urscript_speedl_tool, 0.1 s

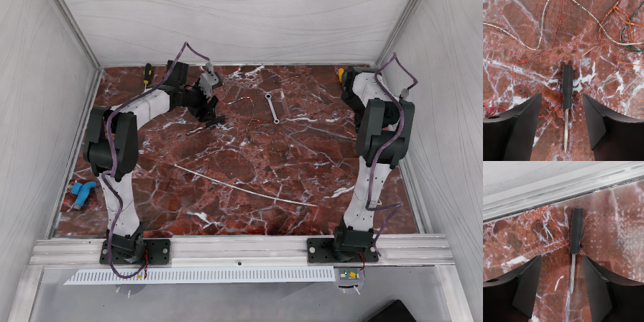R 438 836 563, 74 65 -15, -23 4 -97, 54. L -112 830 638, 65 66 39, 51 1 -86, 54. Camera 904, 0 88 47, 100 0 0

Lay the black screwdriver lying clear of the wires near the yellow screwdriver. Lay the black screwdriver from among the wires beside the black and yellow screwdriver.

speedl(in_tool([-0.010, 0.000, 0.012, 0.04, -0.01, -0.05]), a=5) # right
rq_move(99) # right
speedl(in_tool([-0.013, -0.005, 0.008, 0.03, -0.01, -0.04]), a=5) # left
rq_move(99) # left
